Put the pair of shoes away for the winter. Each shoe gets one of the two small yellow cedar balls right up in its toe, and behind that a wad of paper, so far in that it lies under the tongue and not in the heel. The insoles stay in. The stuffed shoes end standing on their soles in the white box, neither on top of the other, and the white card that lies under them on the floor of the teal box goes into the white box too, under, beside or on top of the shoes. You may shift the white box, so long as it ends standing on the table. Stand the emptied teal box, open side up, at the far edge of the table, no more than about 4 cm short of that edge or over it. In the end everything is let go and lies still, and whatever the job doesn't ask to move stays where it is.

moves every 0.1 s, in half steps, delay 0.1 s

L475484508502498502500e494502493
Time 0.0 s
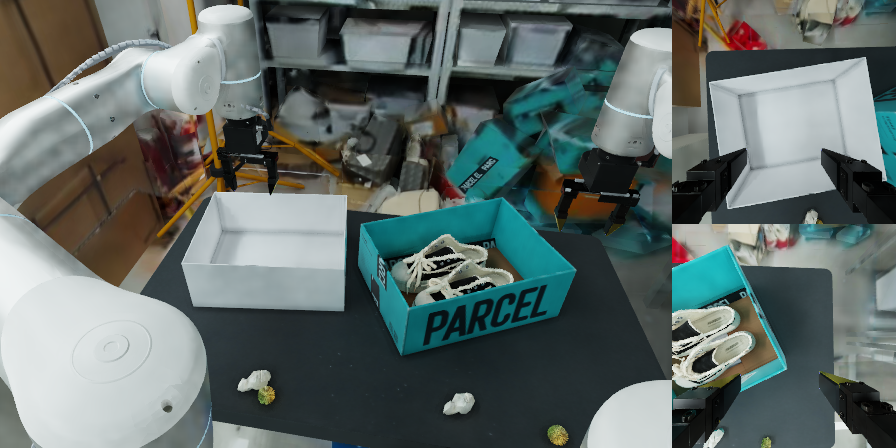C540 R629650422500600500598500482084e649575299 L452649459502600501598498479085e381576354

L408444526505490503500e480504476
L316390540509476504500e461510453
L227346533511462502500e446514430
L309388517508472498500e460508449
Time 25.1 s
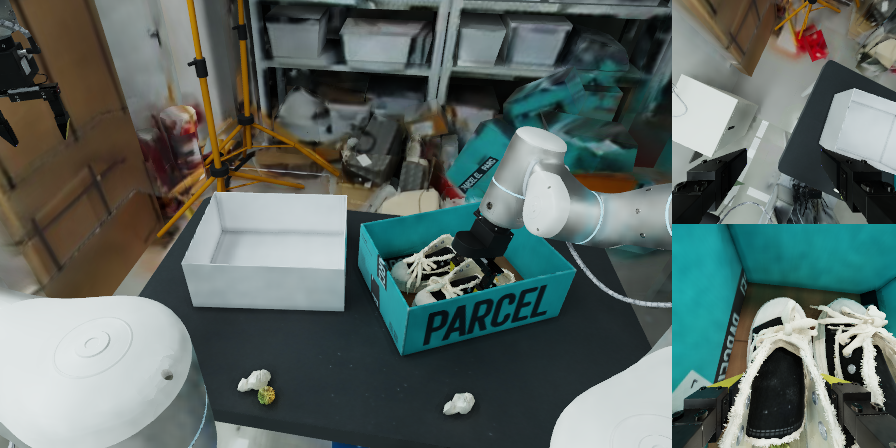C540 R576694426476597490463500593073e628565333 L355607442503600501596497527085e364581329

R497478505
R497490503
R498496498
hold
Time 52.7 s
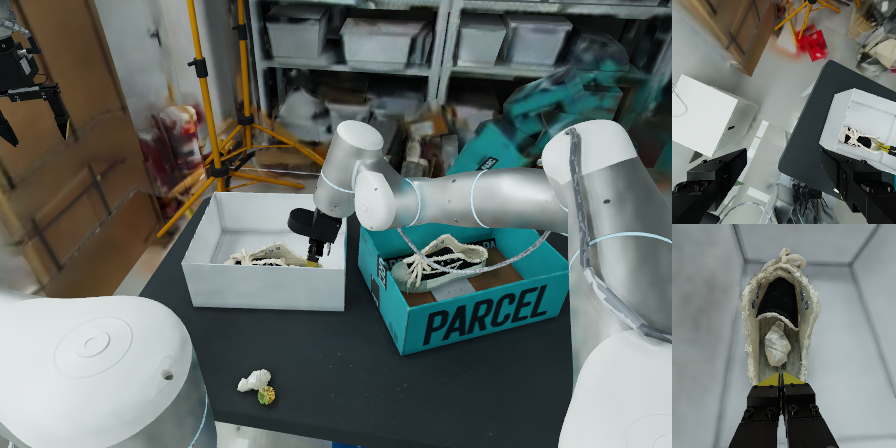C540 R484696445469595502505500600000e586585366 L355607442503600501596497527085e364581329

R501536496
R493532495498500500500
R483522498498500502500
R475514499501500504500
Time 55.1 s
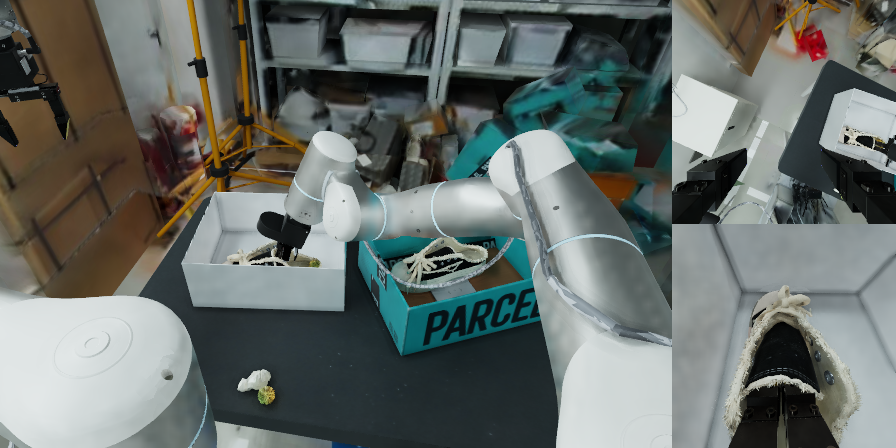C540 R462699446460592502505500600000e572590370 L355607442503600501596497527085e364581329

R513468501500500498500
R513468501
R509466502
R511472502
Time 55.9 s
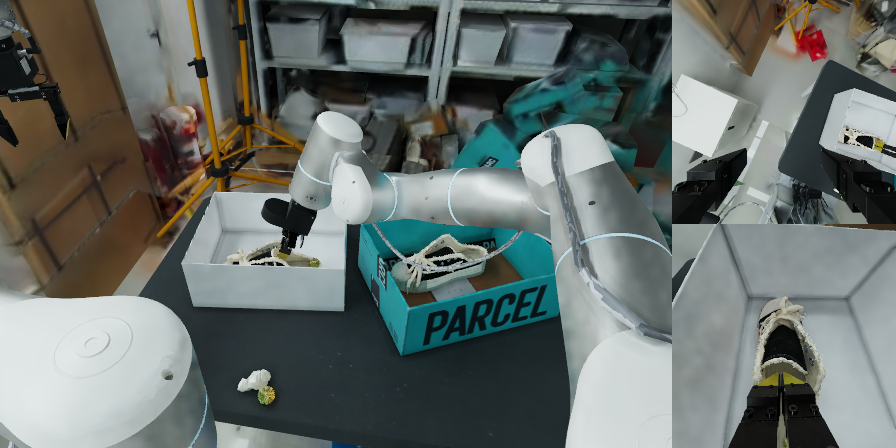C540 R467688445462593501505501600000e581587368 L355607442503600501596497527085e364581329

R509464502
R508470500
R498474502502500498500
R490474500
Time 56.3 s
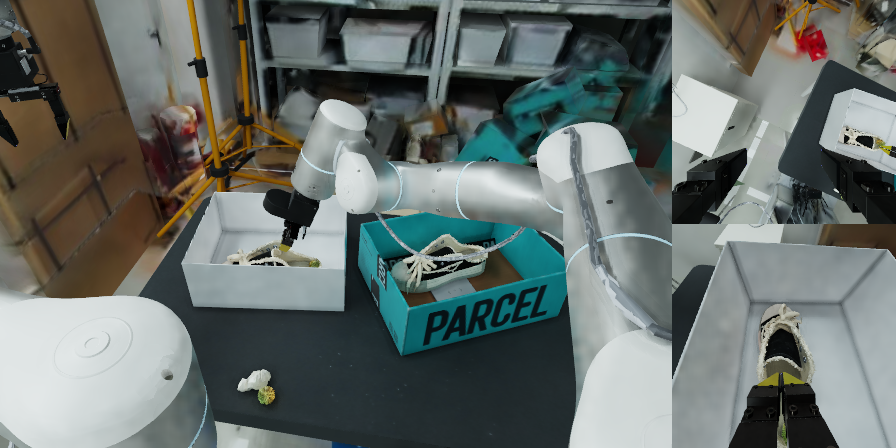C540 R469683446463593502505500600000e583587367 L355607442503600501596497527085e364581329

R474476502
R468484503500500498500
R470492503
R468498503
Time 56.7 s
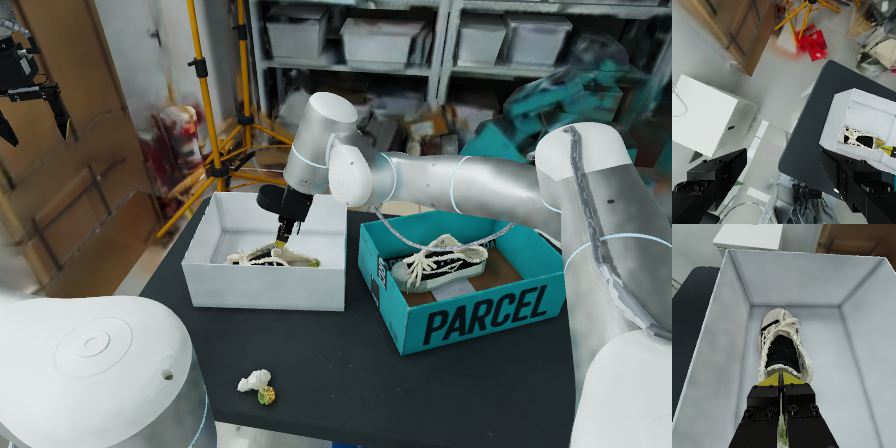C540 R464680446465594502505500600000e581587368 L355607442503600501596497527085e364581329

R474508504500500498500
R490522502
R502526500
R512532499
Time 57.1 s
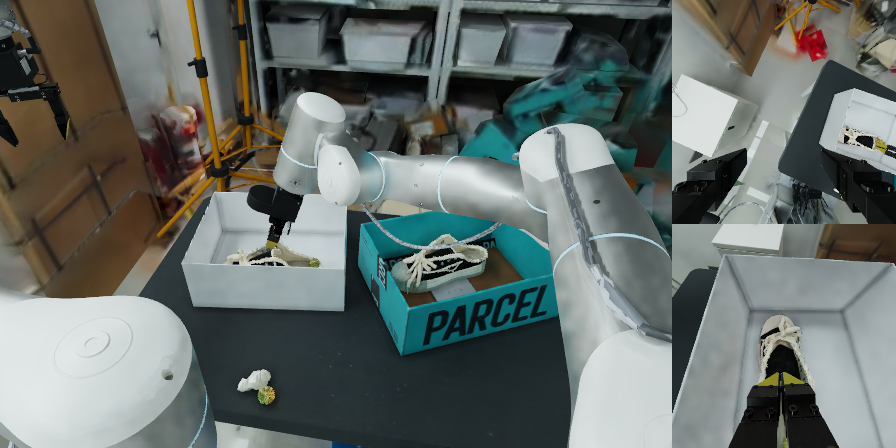C540 R461681446465594502505500600000e577588369 L355607442503600501596497527085e364581329

R516534499
R514532497
R509528496
R509526496
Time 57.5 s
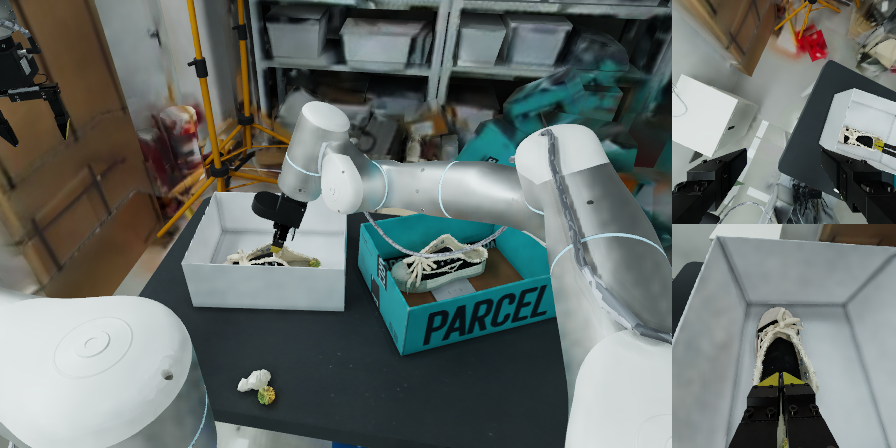C540 R463686446465594502505500600000e577588369 L355607442503600501596497527085e364581329

R509506496
R509486496
R504482499
R503476503500500502540
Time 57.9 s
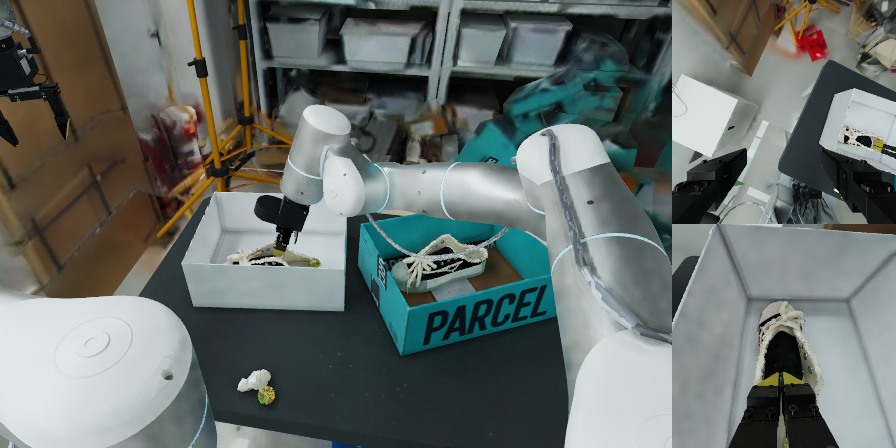C540 R465687446466594501505500600000e578588369 L355607442503600501596497527085e364581329

R508474498500500500540
R508468500500500500540
R504470501500500502535
R502484502500500502522
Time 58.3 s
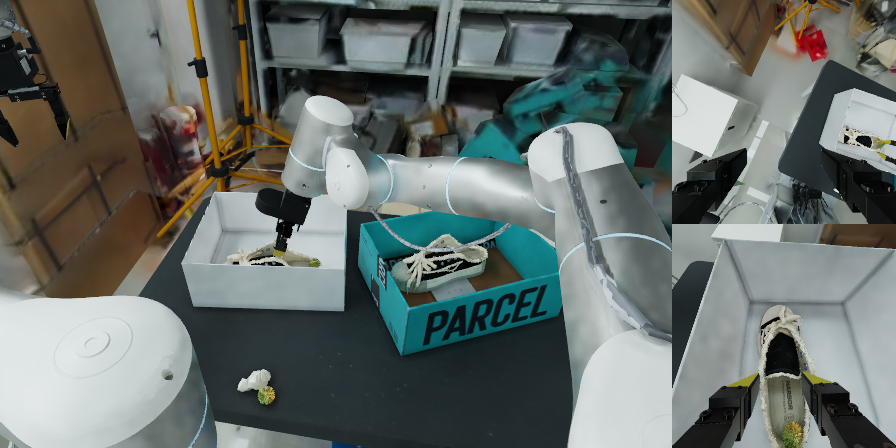C540 R466682446466594501505500600051e580587368 L355607442503600501596497527085e364581329

R502496500500500500509
hold
hold
hold
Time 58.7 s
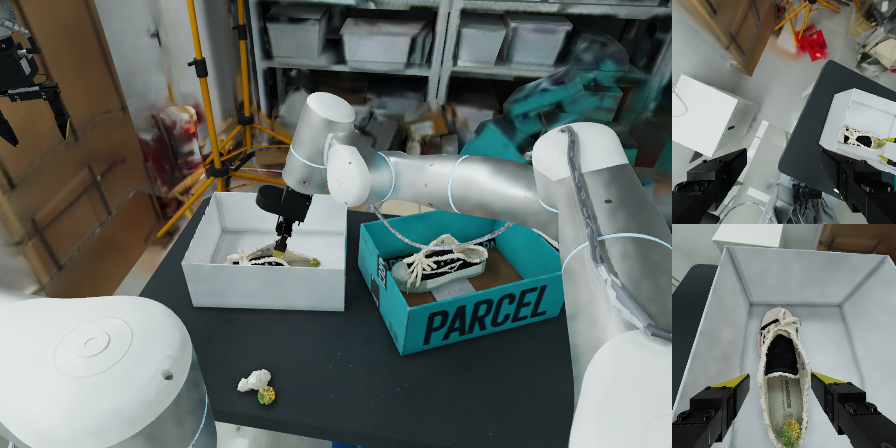C540 R466681446466594502505500600066e580587368 L355607442503600501596497527085e364581329

R490500502499496488507
R480500504499494478507
R457488511501492477511
R454484512501490477507
R456488514501492475510
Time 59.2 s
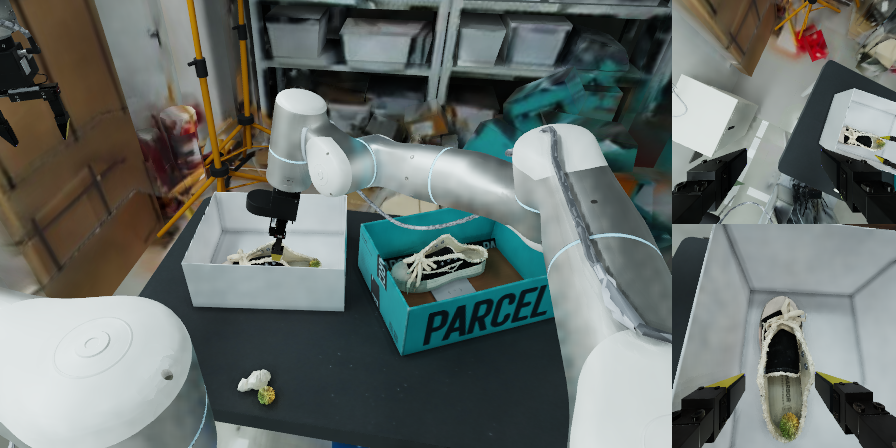C540 R465682446482598500500500600077e572589370 L355607442503600501596497527085e364581329

R456494514501494475506
R459504509502496473500
R464510504502500473500
R471516500500500480500
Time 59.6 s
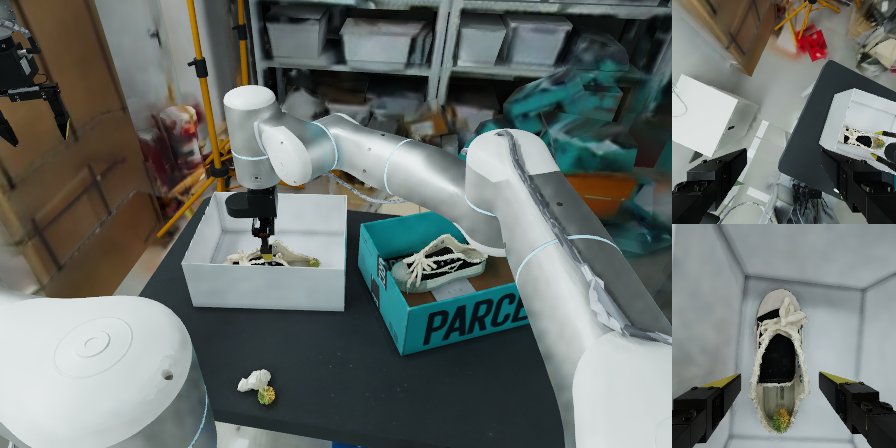C540 R459684448506600500496500600084e554591371 L355607442503600501596497527085e364581329

R478520501499500488500
R491524504502502489500
R497518503500502492500
R496518499
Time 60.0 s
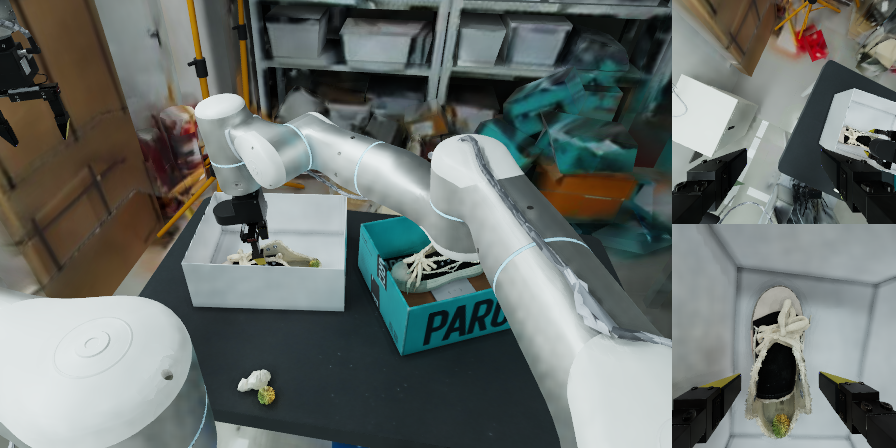C540 R456687448513599500496500600084e545593371 L355607442503600501596497527085e364581329

R500520500
R502520502
R502518500
R500518500
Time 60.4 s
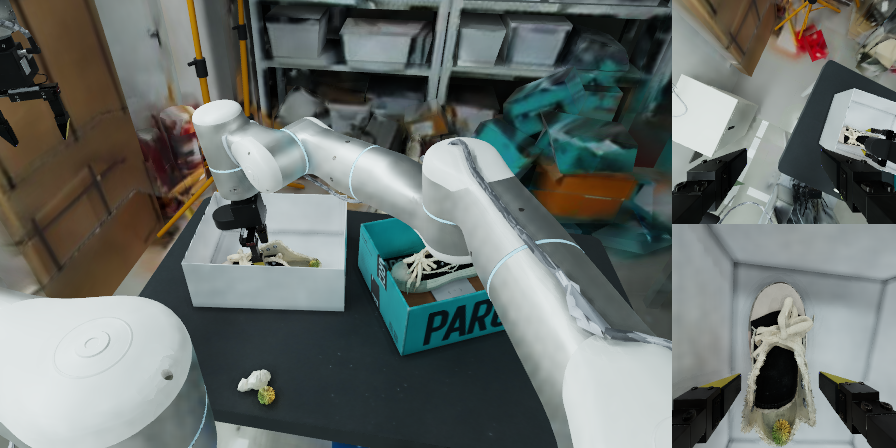C540 R456690448514599500496500600084e543594371 L355607442503600501596497527085e364581329

R500518500
R500516500
R500514498
R500512498
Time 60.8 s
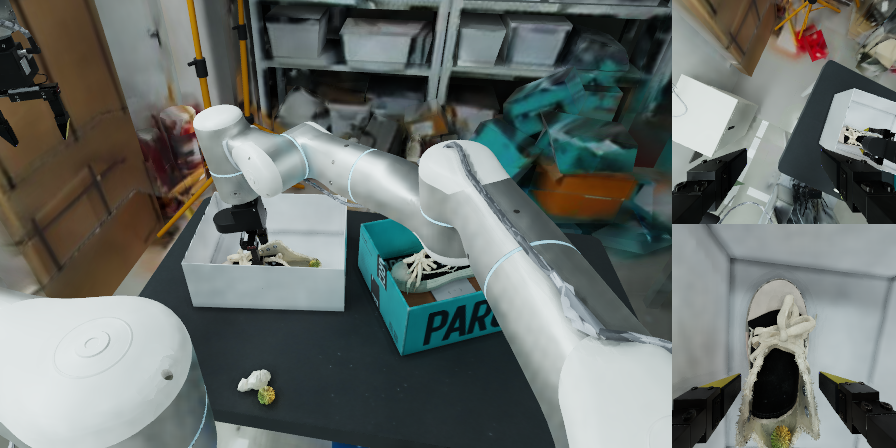C540 R456693448514599500496500600084e542595371 L355607442503600501596497527085e364581329

R502512498
R500512500
R500512500
R500510500
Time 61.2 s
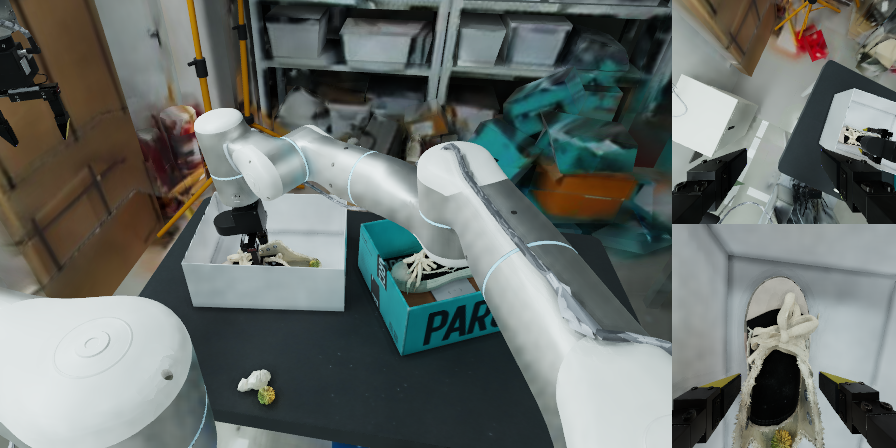C540 R456694448514599500496500600084e542595371 L355607442503600501596497527085e364581329

R500508498
R502508498
R500510498
R500510500
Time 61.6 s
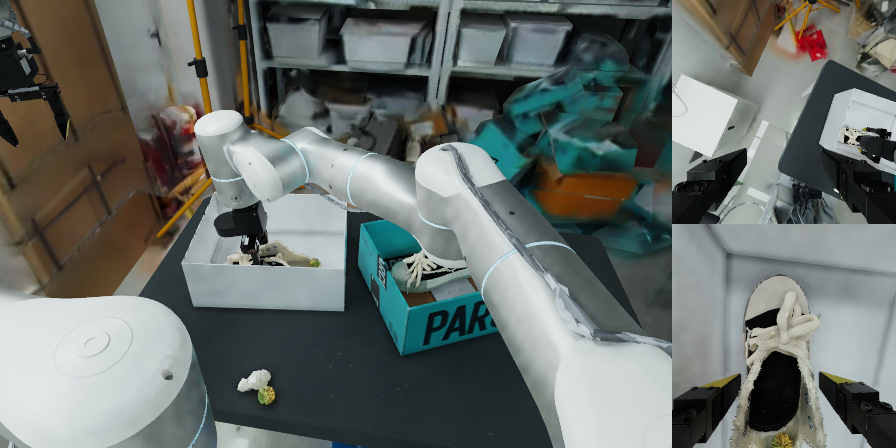C540 R456695448514599500496500600084e541596371 L355607442503600501596497527085e364581329

R500510498
R500510498
R502510500
R502510500
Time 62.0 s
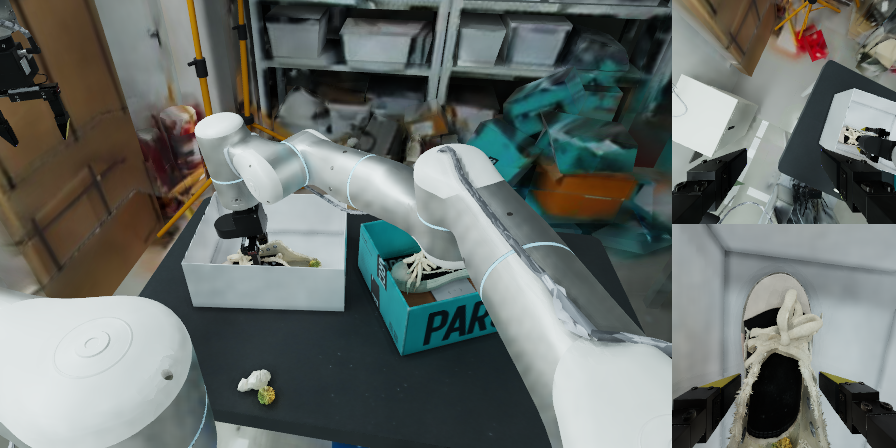C540 R456697448514599500496500600084e541596371 L355607442503600501596497527085e364581329

R500508500
R500506498500500500460
R500504498500498500460
R502504500500498498460
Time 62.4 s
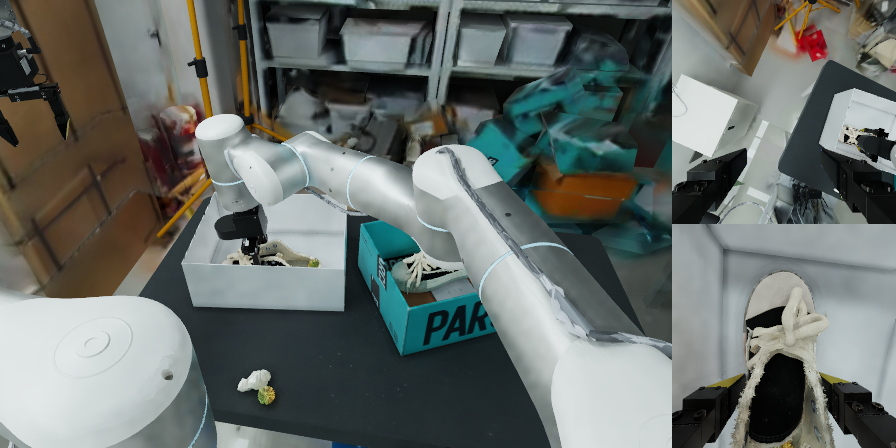C540 R456697448513599500496500600074e541596371 L355607442503600501596497527085e364581329

R502504498500500498460
R502504498500500500460
hold
hold
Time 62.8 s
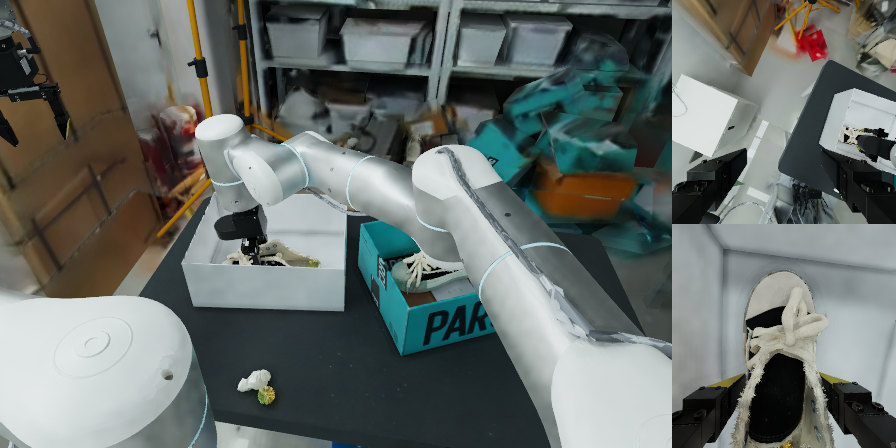C540 R456697448513599500496500600074e541596371 L355607442503600501596497527085e364581329

hold
hold
R506492499500500508490
R510480500500500516490
R516472500498500521490
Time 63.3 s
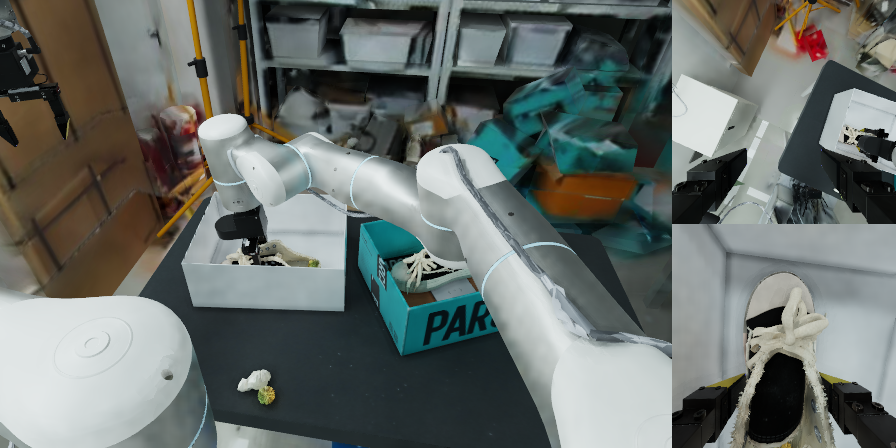C540 R456696447508600500496500600074e545596371 L355607442503600501596497527085e364581329

R515472505500502518490
R517472504500502518490
R515472501500500520490
R519468504501500522490
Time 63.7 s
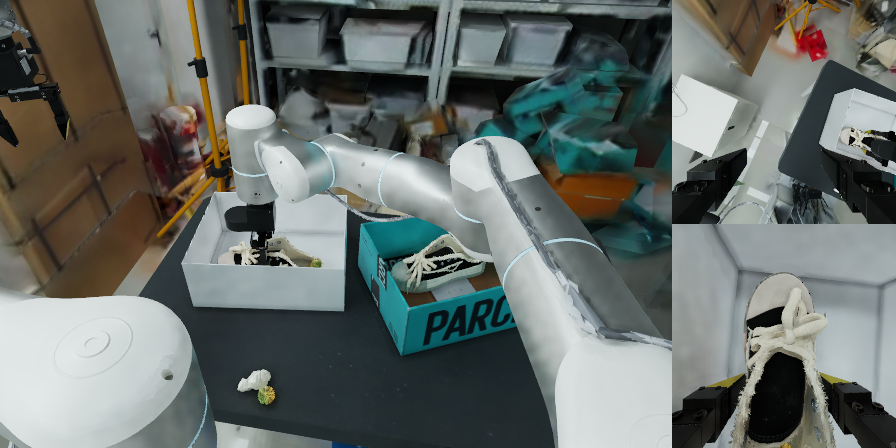C540 R458692447496600500496500600074e555593372 L355607442503600501596497527085e364581329

R521474504500500518490
R523476503498502519490
R519474502498502521490
R526472505501502522490
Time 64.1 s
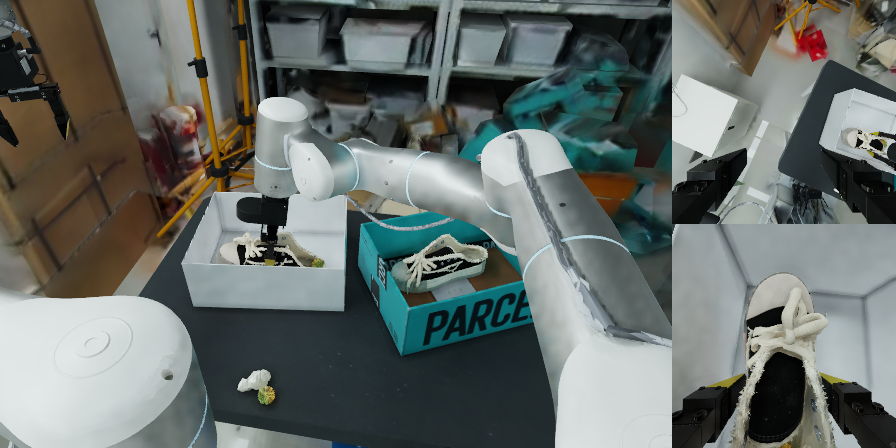C540 R461688447482598499496501600074e566591371 L355607442503600501596497527085e364581329

R524476505500500518490
R527480500500500518490
R523478501498502521490
R529478500498502521490
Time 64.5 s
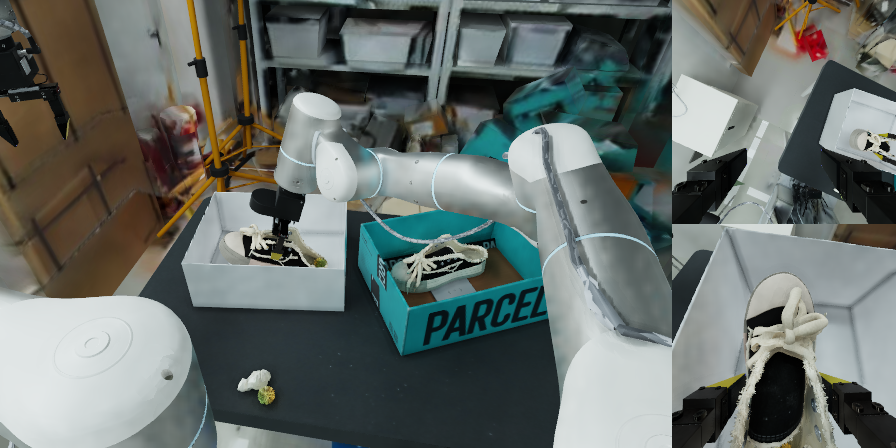C540 R464683448466594498495500600074e576587369 L355607442503600501596497527085e364581329

R528482504500502516490
R525482501500502518490
R523478501499502523490
R529480502499502523490
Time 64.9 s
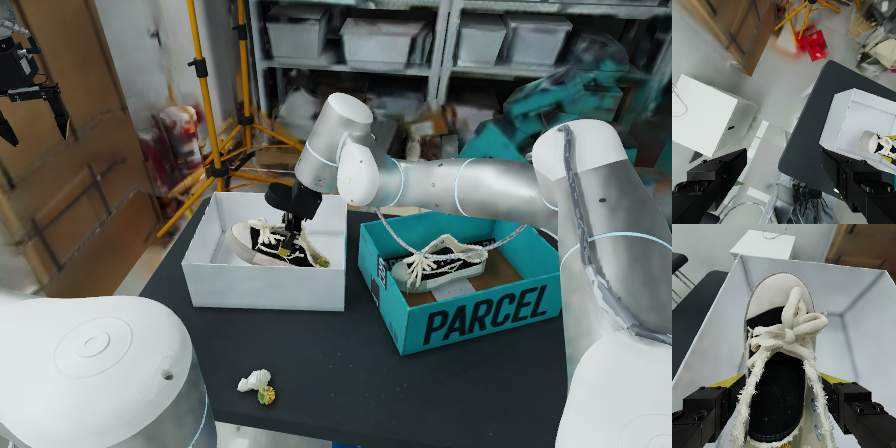C540 R468679448454589498495500600074e584585367 L355607442503600501596497527085e364581329

R529486502500502516490
R524488499499502515490
R518486500500502516490
R519486502499502515490
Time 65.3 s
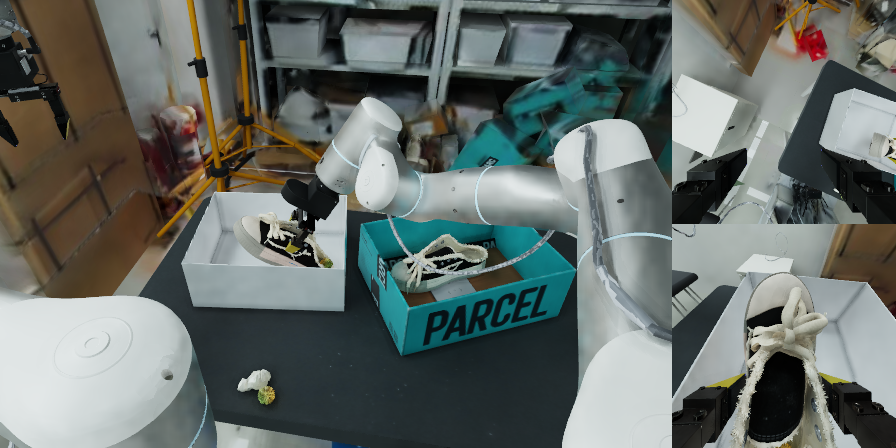C540 R473677448444583498495499600074e590584365 L355607442503600501596497527085e364581329

R519490502499502513490
R515486503499502513490
R513488503499502513490
R511488506500502508490
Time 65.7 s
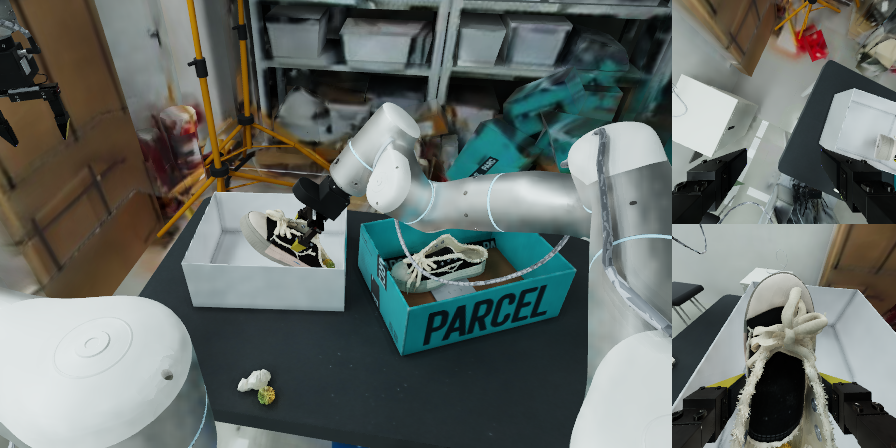C540 R475676448438579497495500600074e594584363 L355607442503600501596497527085e364581329

R511490506500502508490
R509488504500502508490
R511490506500502508490
R510490506500502508490
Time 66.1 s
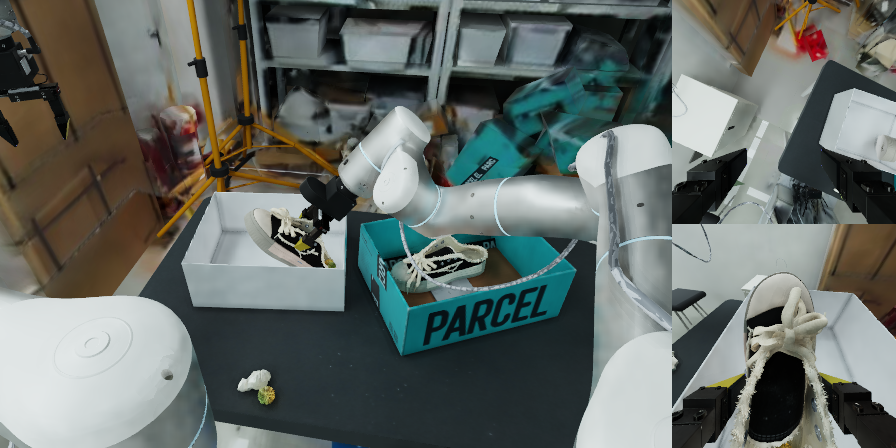C540 R478676448434575496495500600073e596585362 L355607442503600501596497527085e364581329

R508490507500502508490
R507490505501502506490
R507490505501502506490
R507490505499502506490
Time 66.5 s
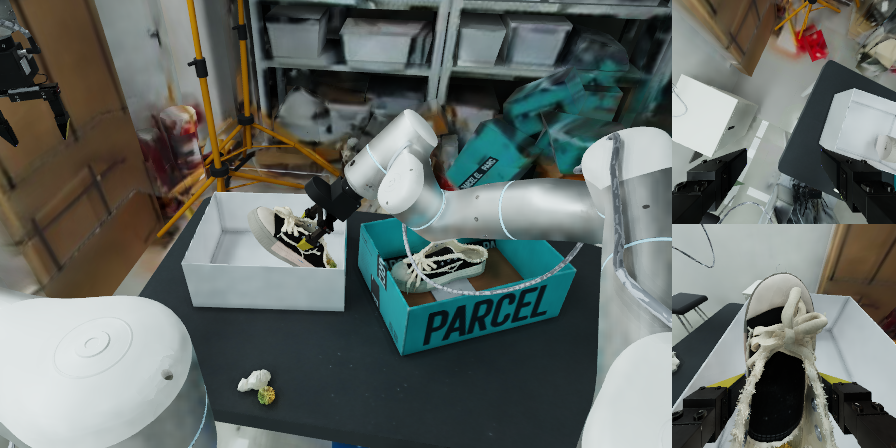C540 R479675448431573496495500600073e598585362 L355607442503600501596497527085e364581329

R508490507499502506490
R506490507501502506490
R505490505499502506490
R507490505499502506490
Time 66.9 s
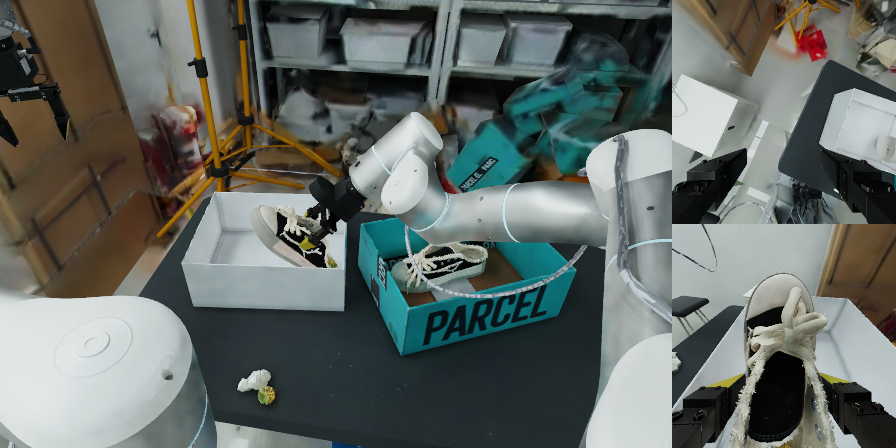C540 R480675448429571496495500600073e599586361 L355607442503600501596497527085e364581329

R507490505499502506490
R507490505501502506490
R505490505501502506490
R505490505499502506490
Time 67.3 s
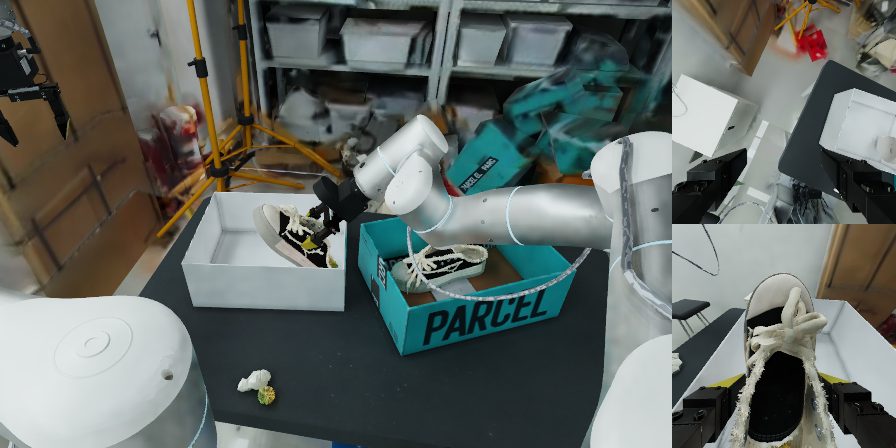C540 R481675448427569496495500600073e600586360 L355607442503600501596497527085e364581329

R504490507
R503490505
R501490506
R501490506
